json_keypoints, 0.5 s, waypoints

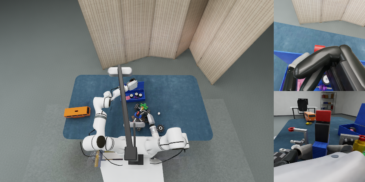R 275 -40 84, 29 95 -15, 96 -29 1, 31, tips -1 93 126, -16 121 152, -14 79 81, -30 80 71, -46 83 61. L 596 39 200, 71 12 -69, 19 -98 2, 44, tips 1 86 130, 20 126 149, 18 80 81, 34 81 71, 54 79 71. Camera -100 -13 1288, 48 0 -88, -2 -100 -1
{"right": {"points": [241.0, -153.3, 101.1, 251.0, -32.3, 83.3, 299.8, -47.0, 83.9], "thumb": [-1.4, 93.0, 126.0], "index": [-16.0, 120.6, 151.7], "middle": [-13.9, 79.3, 80.9], "ring": [-30.3, 79.7, 70.7], "little": [-45.8, 83.0, 61.0]}, "left": {"points": [510.7, 24.6, 283.2, 602.0, 7.4, 200.7, 589.9, 70.5, 199.3], "thumb": [1.4, 85.7, 129.9], "index": [19.9, 126.5, 149.2], "middle": [17.9, 79.8, 81.4], "ring": [33.5, 80.8, 70.7], "little": [54.4, 79.4, 71.0]}}

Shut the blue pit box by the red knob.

{"right": {"points": [241.3, -153.2, 99.8, 265.8, -36.7, 81.5, 284.9, -42.4, 81.7], "thumb": [-1.6, 92.4, 126.9], "index": [-16.1, 119.7, 151.5], "little": [-45.9, 82.9, 61.1]}, "left": {"points": [511.8, 26.8, 282.1, 605.6, 6.3, 202.1, 594.4, 75.5, 202.0], "thumb": [1.2, 86.1, 129.4], "index": [20.0, 125.7, 149.1], "ring": [33.5, 80.9, 70.6], "little": [54.3, 79.4, 70.9]}}
